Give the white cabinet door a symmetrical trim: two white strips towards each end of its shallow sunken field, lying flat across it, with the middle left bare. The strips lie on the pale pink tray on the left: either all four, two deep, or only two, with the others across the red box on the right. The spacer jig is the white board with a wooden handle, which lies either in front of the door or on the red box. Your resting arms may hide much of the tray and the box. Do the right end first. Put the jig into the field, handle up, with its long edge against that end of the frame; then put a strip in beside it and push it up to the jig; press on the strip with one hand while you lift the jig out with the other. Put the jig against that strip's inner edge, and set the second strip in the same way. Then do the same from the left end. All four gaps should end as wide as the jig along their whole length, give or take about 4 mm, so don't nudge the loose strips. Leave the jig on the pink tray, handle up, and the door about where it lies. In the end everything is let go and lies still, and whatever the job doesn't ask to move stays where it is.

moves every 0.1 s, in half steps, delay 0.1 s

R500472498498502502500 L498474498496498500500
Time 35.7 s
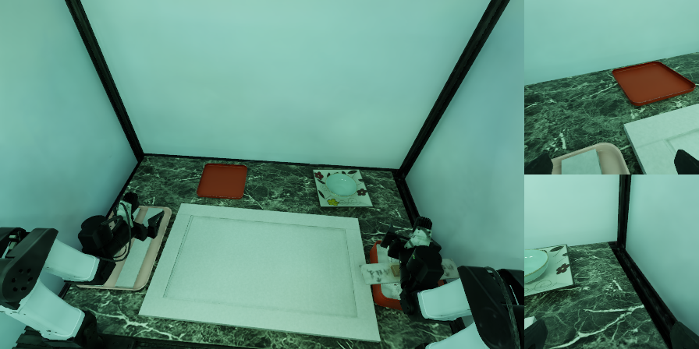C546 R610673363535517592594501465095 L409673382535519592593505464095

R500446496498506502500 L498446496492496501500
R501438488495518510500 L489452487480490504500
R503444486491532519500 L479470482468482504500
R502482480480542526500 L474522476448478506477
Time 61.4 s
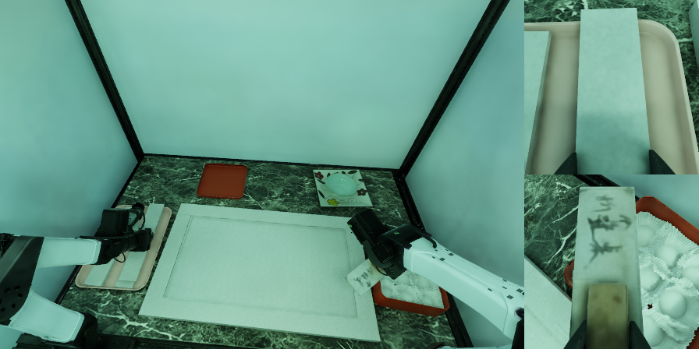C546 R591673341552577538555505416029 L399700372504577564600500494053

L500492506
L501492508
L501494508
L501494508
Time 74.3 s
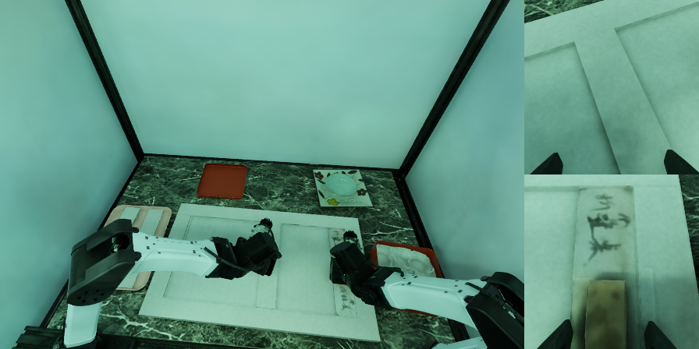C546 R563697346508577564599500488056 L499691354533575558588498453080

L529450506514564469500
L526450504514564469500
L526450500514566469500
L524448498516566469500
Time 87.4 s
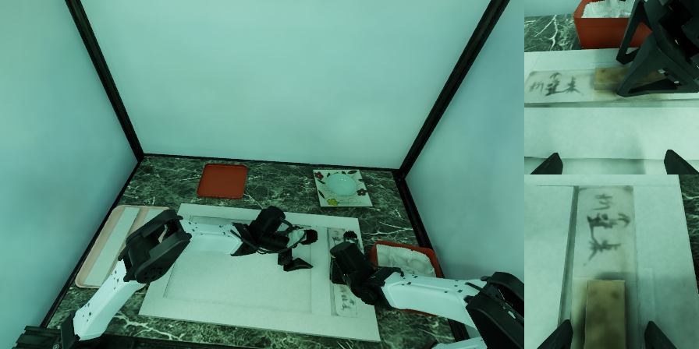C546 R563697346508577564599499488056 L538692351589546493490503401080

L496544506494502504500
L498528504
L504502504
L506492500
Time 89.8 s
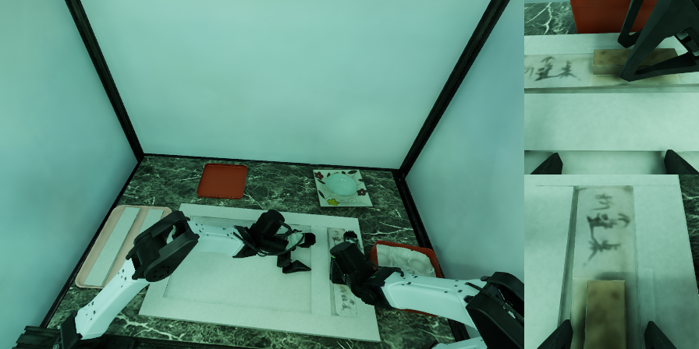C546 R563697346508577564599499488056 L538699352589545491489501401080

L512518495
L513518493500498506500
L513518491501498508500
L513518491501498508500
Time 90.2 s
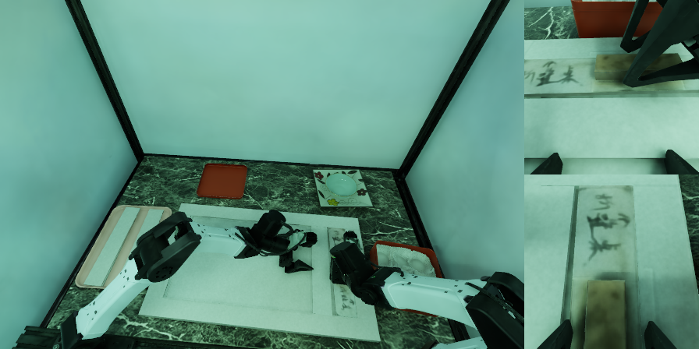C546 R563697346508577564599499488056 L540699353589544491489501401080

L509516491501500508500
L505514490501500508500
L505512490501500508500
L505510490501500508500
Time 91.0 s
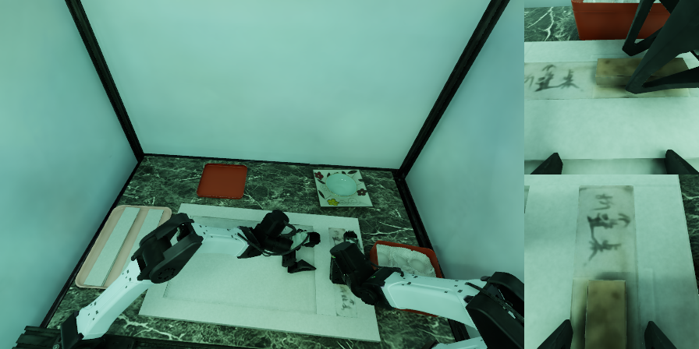C546 R563697346508577564599499488056 L542699353589545491490501401080

L501510490500500506500
L501510492500500506500
L501510490
L501510490
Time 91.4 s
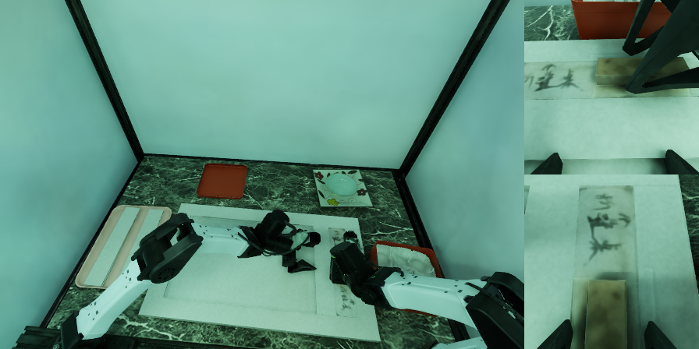C546 R563697346508577564599499488056 L542699353589545491490501401080

L501510490
L501510490
L501510490
L501510490
L501510490
R500502500 L491504491
R500504500 L481498491
R498504498 L483478493502500500500
R498504498 L486458495504500498500
L490446497504500496500
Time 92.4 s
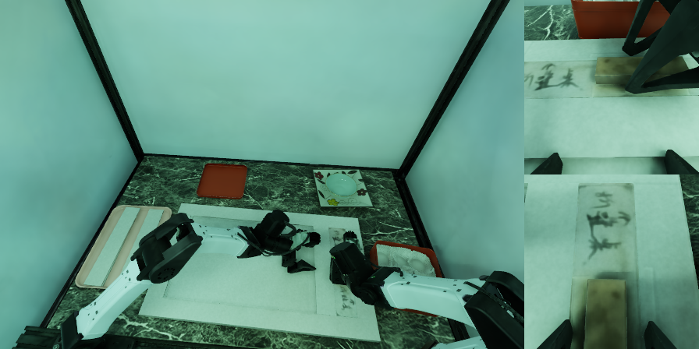C546 R563698346508577563599499488056 L541699353589545492490501400080

L494434500506500494500
L496430500507500491500
L498428502507500489500
L500426502507500487500
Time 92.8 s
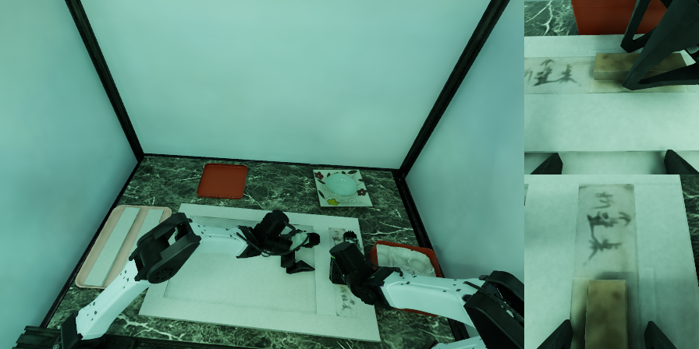C546 R563697346508577563599499488056 L540699352588548492491500400080

L502424504507502487500
L502424504507502485500
R502504498 L502424504507502485500
R500502498 L502424504507502485500
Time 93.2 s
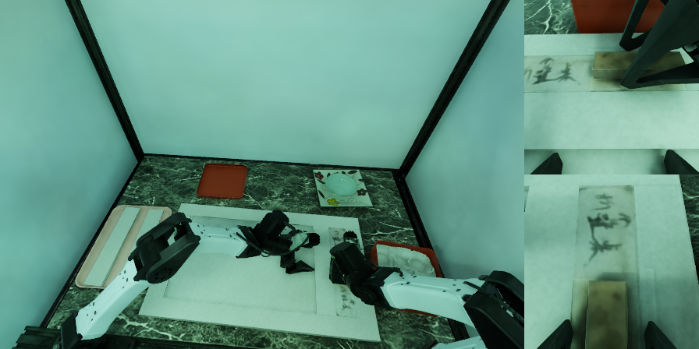C546 R563697347508577564599500488056 L540699352587548492491500400080

L502424504507502485500
L502424504507502485500
L504426506507502485500
L509430507509502485500
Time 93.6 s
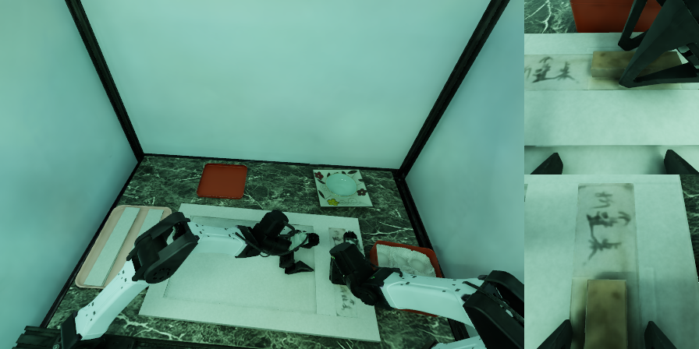C546 R563698346508577564599500488056 L539698352587548492491500400080

L509444507507502485500
L518472503505502490500
L528500500503504492500
R500500500498500500483 L538518495502504496500
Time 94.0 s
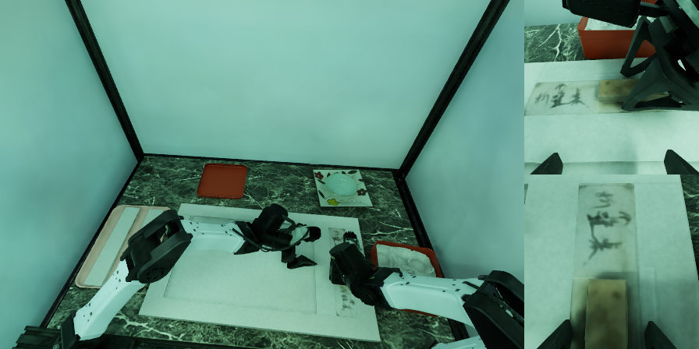C546 R563698346508577564599500488056 L541689352590544493491504401080

R500500500498500500483 L546524496502504496500
R500500500498500500489 L539538491
L523562488496504504500
L511572491495502508500
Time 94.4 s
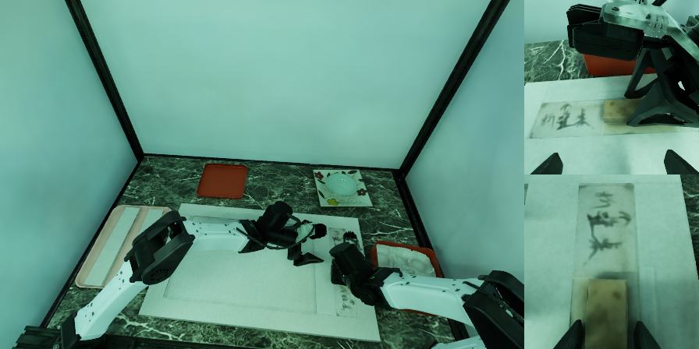C546 R563698346508577564599500488039 L545686353592540493490507401080

L508564495494500506500
L508560497494500506500
L508556497494500506500
L508556497496500506500
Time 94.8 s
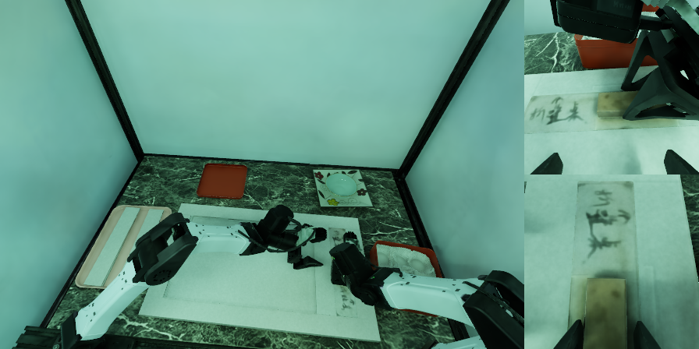C546 R563698346508577563599499488039 L545689352591541492489506401080

L506558498494500506500
R498496504 L506558498494500506500
R496496504 L506558498494500506500
R496496504 L506558498494500506500
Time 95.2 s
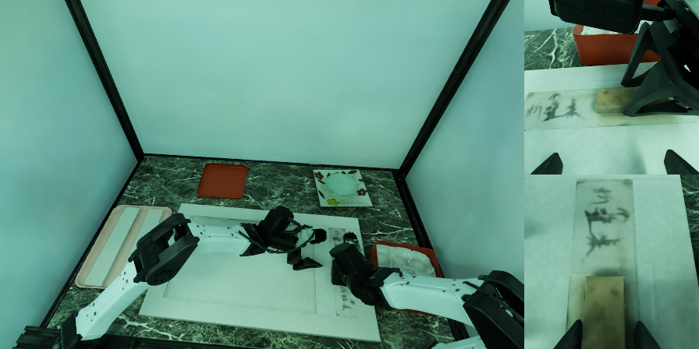C546 R563698346509577563599499488039 L545691352590542492489505401080

R498498502 L508554497496500506500
L508550497496500504500
L508546497
L508544497
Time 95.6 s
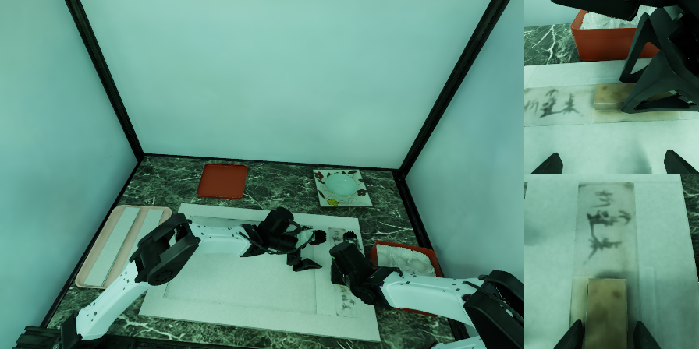C546 R563698346508577563599499488039 L545692352590543492489505401080

L508544497
L508544497
L506542498
L504530496
L504508498
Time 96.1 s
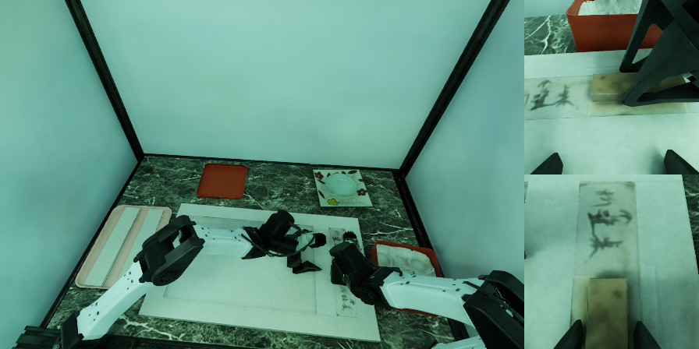C546 R563698346508577563599499488039 L546697352590544491489503401080

L502504498
hold
L498504502
L498504502
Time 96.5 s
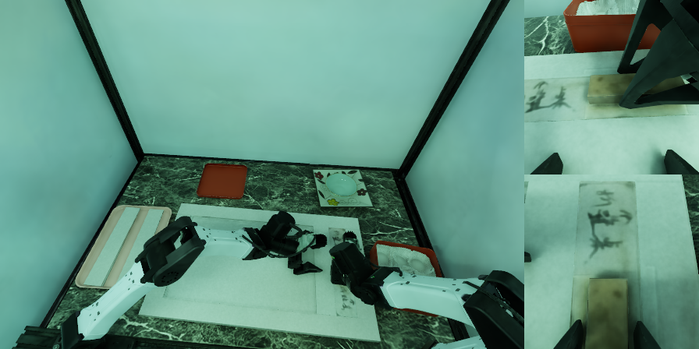C546 R563698346508577563599499488039 L546697351590543491488503401080

L498504502
L498504502
L498504502
L498504502
L498504502
L498504502
R500500500500500500488 L498506502
R500500500500500500488 L498508502
R500500500500500500484 L498508502
R500500500500500500490 L496506502
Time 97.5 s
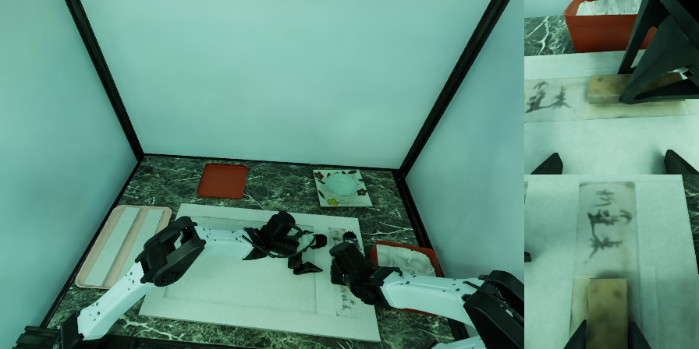C546 R563698346508577563599499488029 L546697351590543491488503401080

R500500500500500500490 L496506502
R500500500500500500490 L496508500
L496506502
R500496502502500502490 L496506502
R498492502 L496506502
R496484504506500504490 L498508500
R494476506508500505490 L498506500
R495468508511500507490 L496506500
R495460510513502509490 L498506500
R493456511515502511490 L498506500
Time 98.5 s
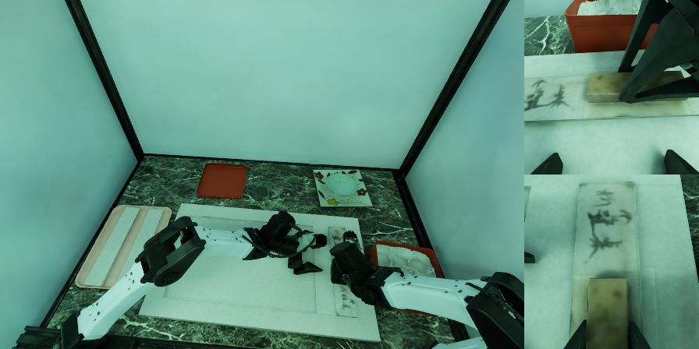C546 R562696347507576564599501488029 L546697351590543491489503401080

R493456511515502511490 L498506498
R497464508511502507490 L498506498
R498470506508500505490 L498506498
R500476504 L500486500500500500500
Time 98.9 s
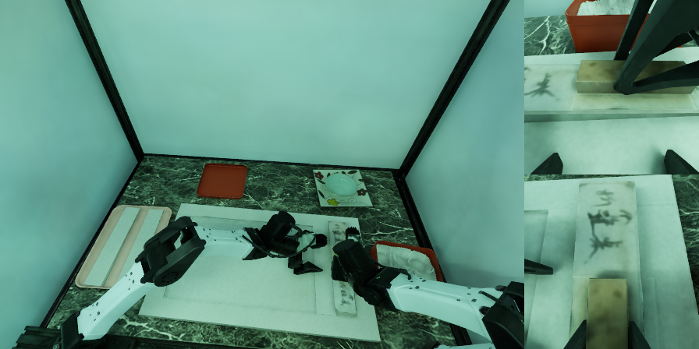C546 R561692348504573568599505488029 L546697351590543491489503401080

R500478502 L502466502502500496500
R498478502 L504446504504500494500
R498476502 L506426506505500490500
R498474504 L506412504507500487500
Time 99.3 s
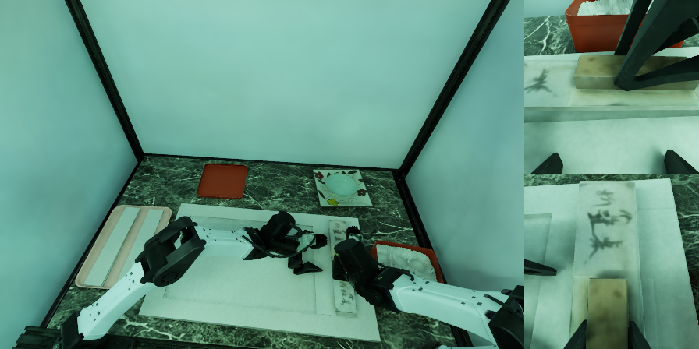C546 R562691347504573568599506488029 L546697351590543491489503401080

R498470506 L508396505509500485500
R495468508 L508384505511500483500
R493466511 L508372505511502481500
R493464511506500502490 L510364503512502479500
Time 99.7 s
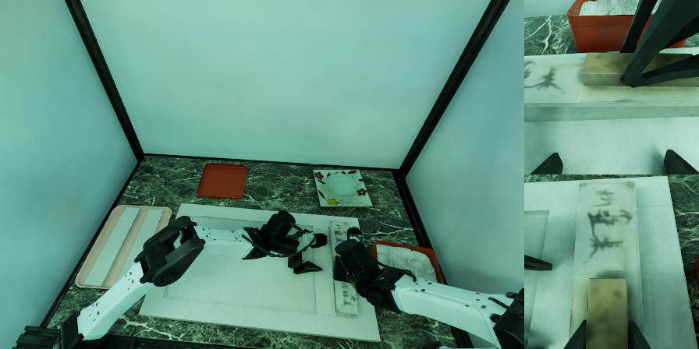C546 R562690347504574567599505488029 L546696352590544492490504401080

R493462513506500504490 L510366501512502479500
R495462512506500504490 L510372499510502479500
R495462512506502504490 L508380499511502481500
R495464510506500504490 L502382500509502483500
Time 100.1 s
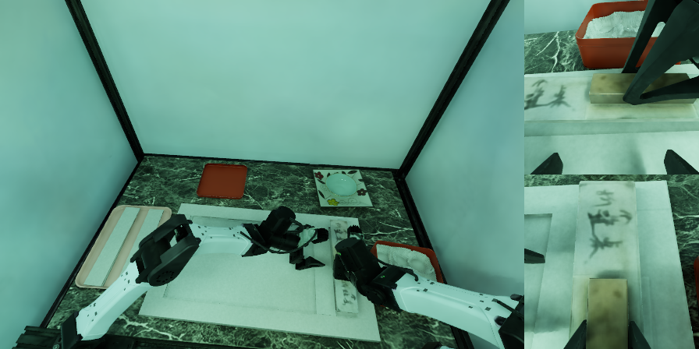C546 R562688347504574567599505488029 L547690352591541494490506401080

R493464511506500502490 L500380500509502483500
R495464510506500504490 L470378504507496485500
R495462510506500504490 L442378504505488488500
R497464510506502504490 L450388504505490488500
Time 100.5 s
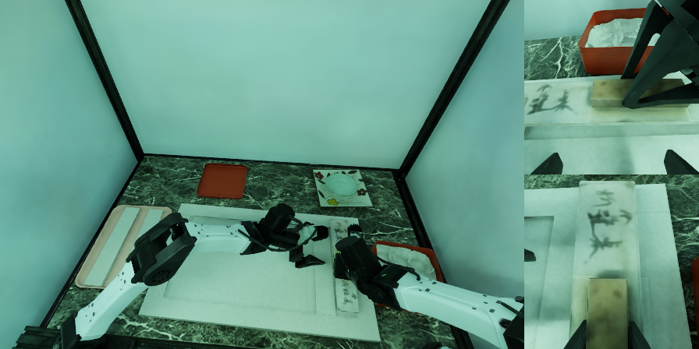C546 R562687347504574567599505488029 L545686351591542494491506401080

R485468509 L445388516505484486500
R473470510504500502490 L440398527505480484500
R467472511 L418420524501474488500
R471476508502500500490 L438416525505478486500
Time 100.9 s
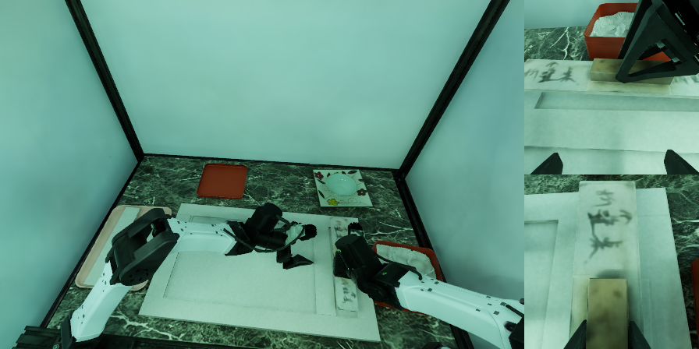C546 R560685347503574567599506488029 L534684351589545500498504400080

R474484506 L442408527507478481500
R476486506500504496490 L440406527507478481500
R468484506500504494490 L424414524505474484500
R475482508502504496490 L442412525507478483500
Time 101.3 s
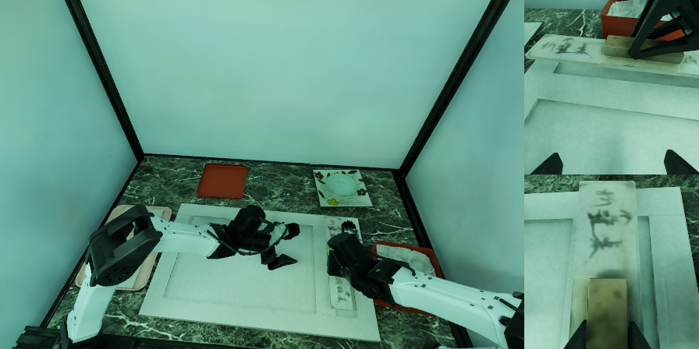C546 R556684347502575566599506490029 L522684352587549508509501400080

R477482508502506496490 L442412527507478483500
R478484506502506494490 L440418525507478483500
R470484506500506494490 L421428522503474486500
R474484504502504494490 L440428523505478486500
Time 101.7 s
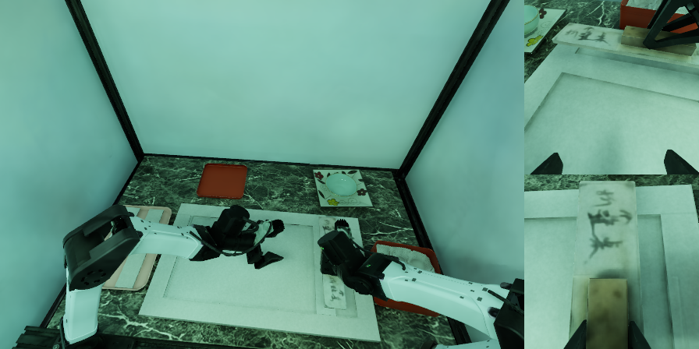C546 R551684348503577564599505489029 L510683353585550517520500402080

R476486504502504494490 L440426525505478486500
R478486504502504494490 L438428525505478486500
R472488504500504494490 L419438522503474488500
R476486506502504494490 L437436521505478488500
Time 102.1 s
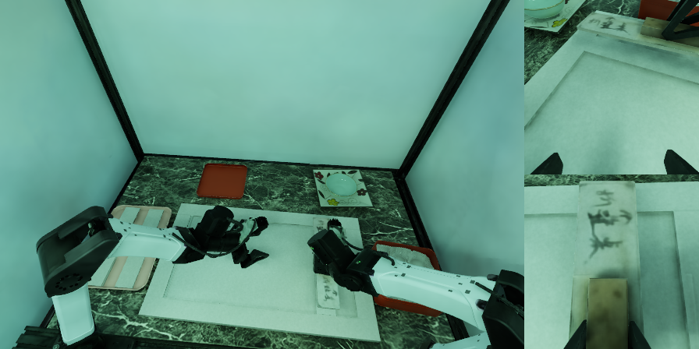C546 R547684347503578563599504489029 L499682355581553525531498405080

R476486504502504494490 L439438521505478488500
R476488504502506494490 L435442519505478490500
R472488504501504492490 L417452518501474492500
R478488504502504494490 L433450519503478492500
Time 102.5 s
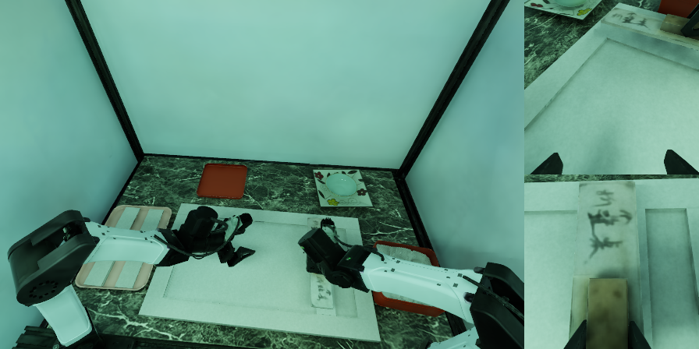C546 R542684348504579561599503489029 L487681357577554533541498409080

R480492504502504494490 L433454519501478492500
R482496503502504494490 L429460515502478494500
R476500504501504492490 L411470513498476498500
R482498503501504492490 L431466511500480496500
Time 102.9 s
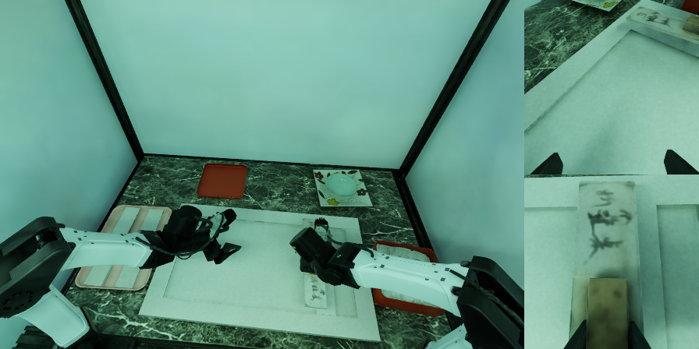C546 R538685348505580559599503489029 L476680359572555541551497414080

R482500503502504494490 L433466513500480496492
R482500503504504494490 L429472512500480496492
R478504504504502494490 L411478511498476498495
R482502503504502494490 L431474509500480498500
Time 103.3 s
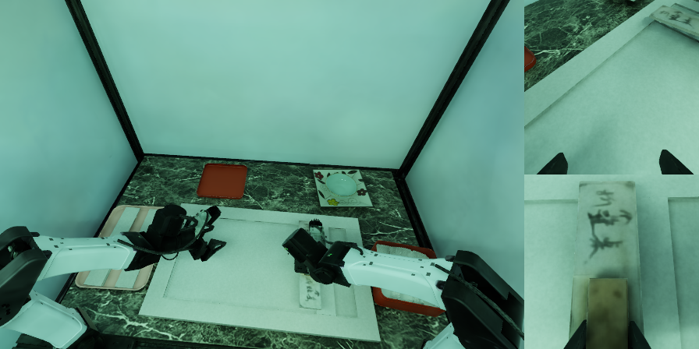C546 R535687347506582557599501488029 L464679360566558547560496420072

R490504505504502494490 L433472509500480498500
R496504506506502496490 L430476507498480498500
R496508506506502496490 L410484509496476500500
R496506506508502495490 L428482506498480498500
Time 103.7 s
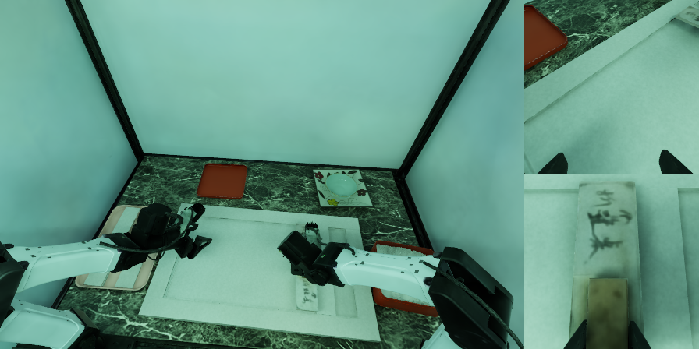C546 R534690347507582556599500488029 L452679362559561553569496428072

R496508506508502497490 L430482503498482498500
R498510506508502497490 L428486504498482500500
R500514504508502495490 L412488505496476500500
R504516502506502496490 L434484503498484500500
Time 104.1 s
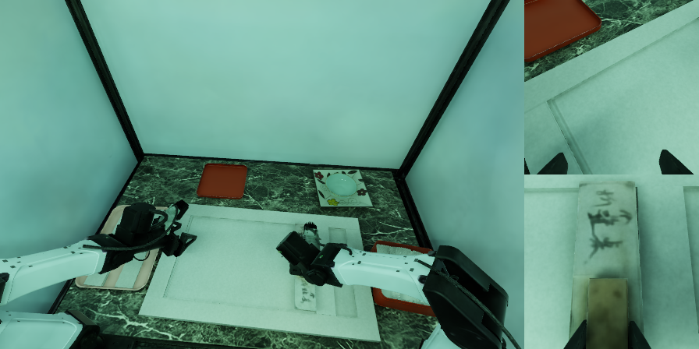C546 R533691348506582557599501488029 L440679364551564558578495438072

R506514500506502494490 L436486501498486500500
R506510500506502494490 L432488501498486502500
R506508502506502496490 L418490502498482502500
R506506500506502494490 L440486499500488500500
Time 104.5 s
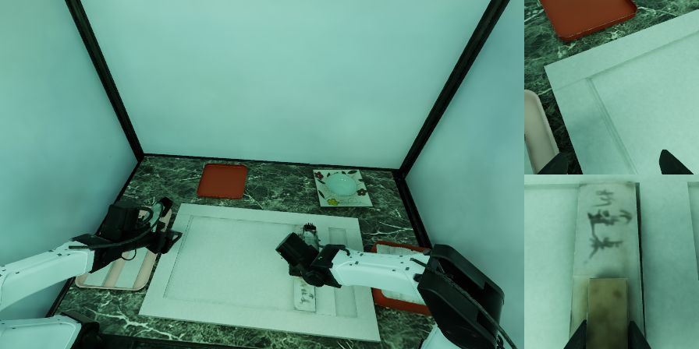C546 R532693348506582557599501488029 L427680365541567562586495449072

R506506500506502494490 L442488496500490500500
R508508499506502494490 L438490497498490500500
R506508500506502494490 L422488502498484502500
R506506500506502494490 L442486500500490500500
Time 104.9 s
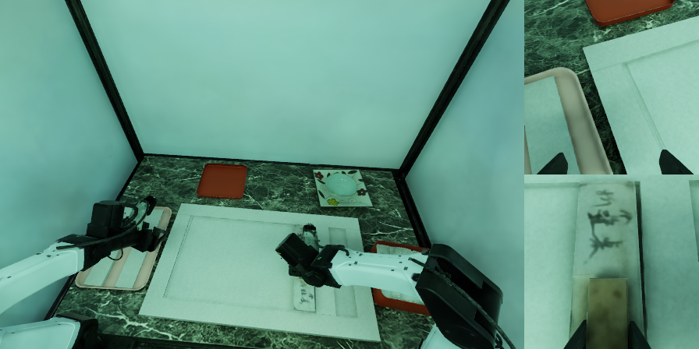C546 R532693348506582557599501488029 L415681366532570564591496459072

R508508499506502494490 L446482502502492500500
R508508499506500494490 L442478506504492500500
R508508499506500494490 L425476512504486502500
R508506499506500494490 L445472512506490502500
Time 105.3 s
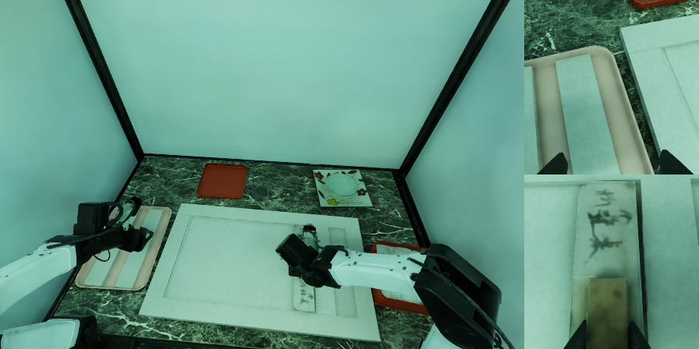C546 R532694348506582557599501487029 L403683365523574563595496470072

R506506500506500494490 L447470516506492502500
R506508500506500494490 L443468520506492502500
R508508499505500492490 L432466523504488504500
R508508499503500492490 L440466523506490504500
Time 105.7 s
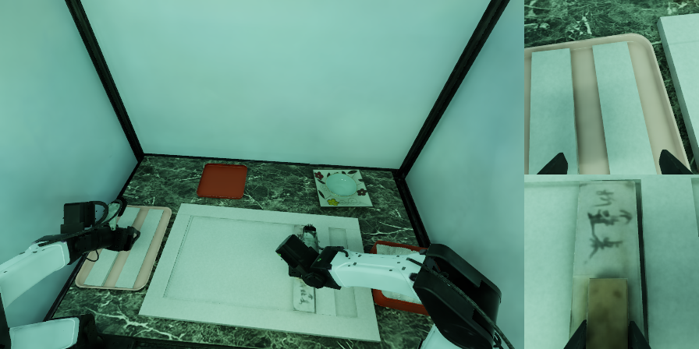C546 R533694348506582557599501487029 L392684365515577562598497480072

R506504500504500494490 L456466521506494504500
R504502500504500496490 L461468519508496501500
R504502500504500496490 L467468519508496501500
R504504500504500496490 L471468518510498501500
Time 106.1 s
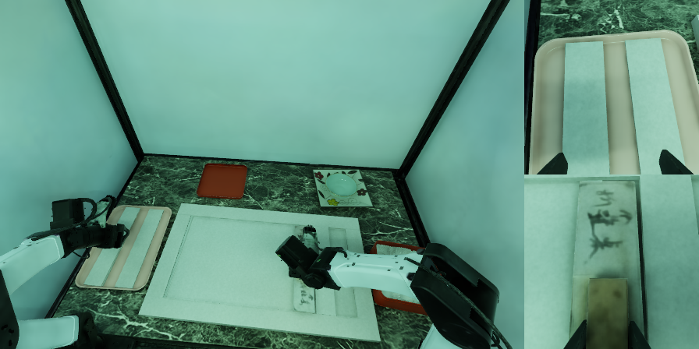C546 R533695348507582557599501487029 L383685366509579561599498487072

R504504500504500496490 L479466520510500501500
R504504500 L480466522510500501500
L482464521510500501500
L480464522510500503500
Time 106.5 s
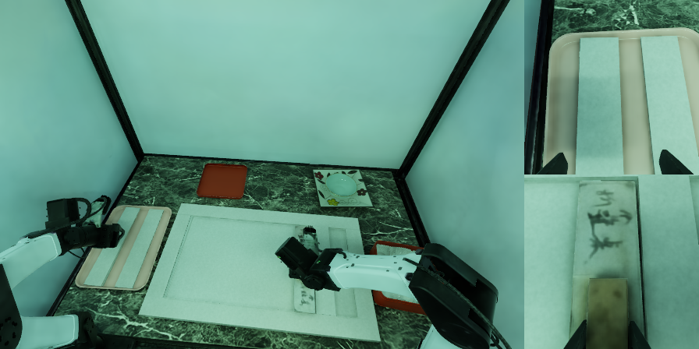C546 R533696348508581558599500487029 L380685366507579560600499490072

L479464520510500503500
L485464519510502503500
L489464519510502501500
L495466518512502501500
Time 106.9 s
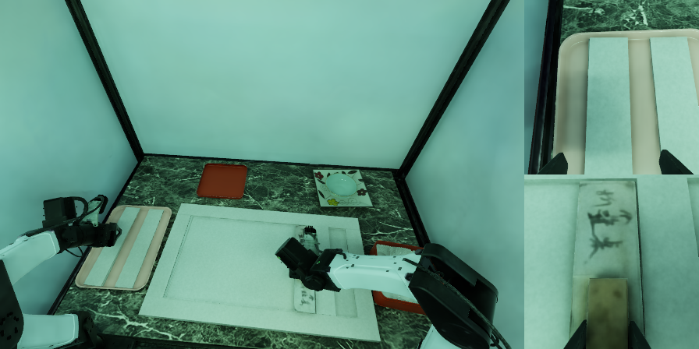C546 R533696348508580559599499487029 L378685367505580560600499492072

L495466518512502501500
L495466518512502501500
L495466518512504501500
L497468516512504501500
L501472514510504501500
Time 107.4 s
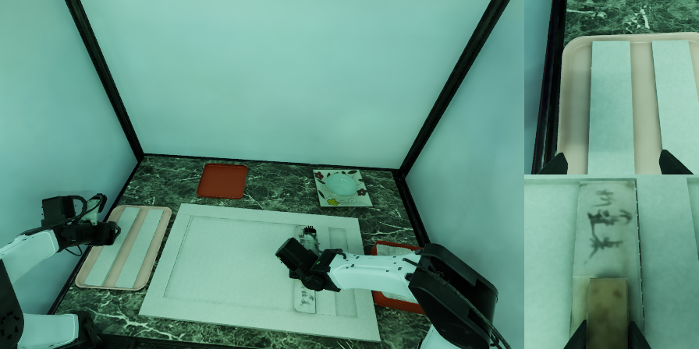C546 R533696348508580559599499487029 L377684368505579561600500492072

L505482508506504500500
L504486506
L502492504
hold
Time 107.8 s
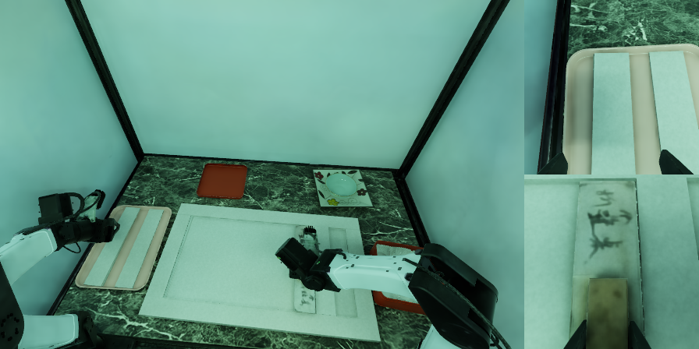C546 R533696348508580559599499487029 L377681369506577564600500491072

hold
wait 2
R500502502 L500532498
R502502504 L498556498
R502502506 L498566496
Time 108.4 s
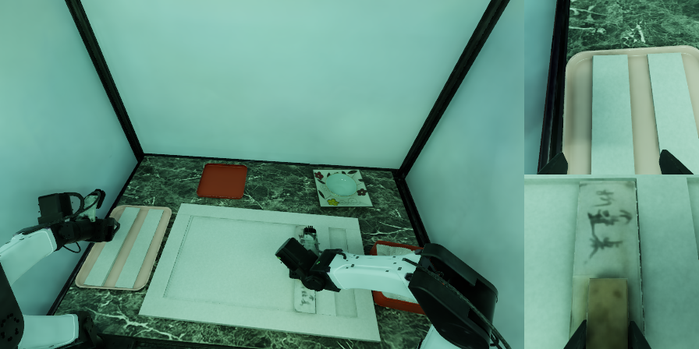C546 R533696348508580559599499487029 L377681370506576565600500490072

R505502508 L499582492
R505502510 L500572494
R507502510 L498562498
R507502510 L500546498
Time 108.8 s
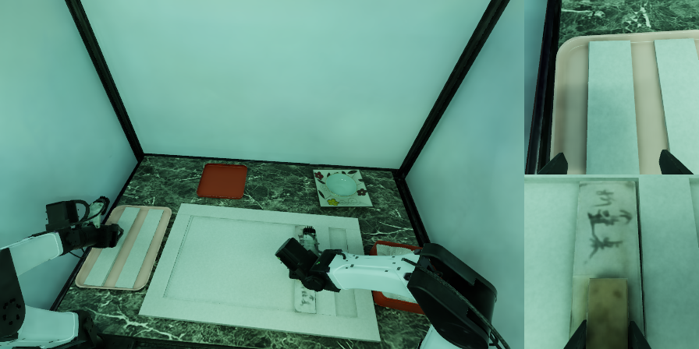C546 R533696348508580559599499488029 L377690369506577563600500490072

R507502510 L500540498
R509502511 L500536496
R509502511 L501540492
R509508509502502502490 L503540488
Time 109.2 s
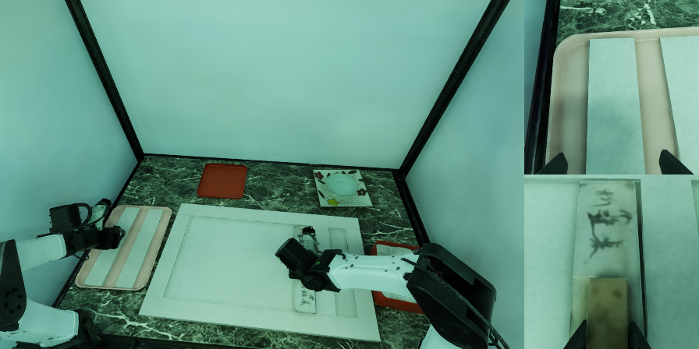C546 R533696348508580559599498489029 L376693370506576565600501490072

R506512506 L503536488
R504514502504502502490 L503534488
R504514500504502500490 L503536486
R506510500 L505538484
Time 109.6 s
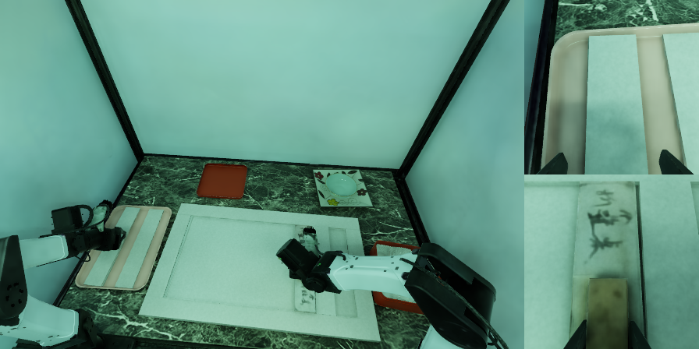C546 R534697349508579561599500488029 L376695371506576565600501490072

R506506498502502500490 L505538484
R504504498 L505532486
R504504498 L503528486
R504502498 L505526486
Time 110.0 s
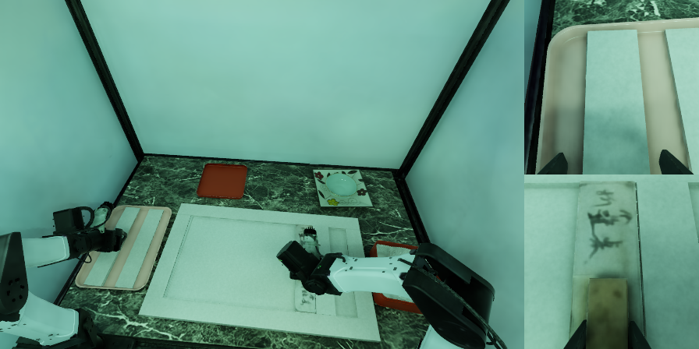C546 R534698349508577563599500488029 L376696371506576565600501490072

R504502498 L505526484
R504502498 L505526484
R504502498 L505524484
R504502498 L501514490
